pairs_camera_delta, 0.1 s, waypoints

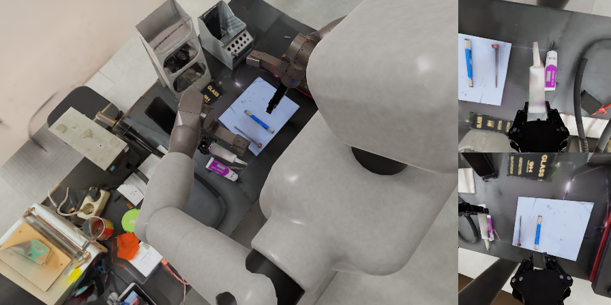R 143 -149 1098, -23 47 85, 55 -66 51, 23. L -63 -23 1105, 8 35 93, -48 83 -27, 40. Camera 1112, 0 -31 -95

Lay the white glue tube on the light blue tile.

R: position x=+0 y=+0 z=+0 rotation rx=+0.1 ry=-0.1 rz=+0.0 grip=-1 | L: position x=-1 y=-3 z=-4 rotation rx=+0.9 ry=+0.3 rz=-0.4 grip=-13
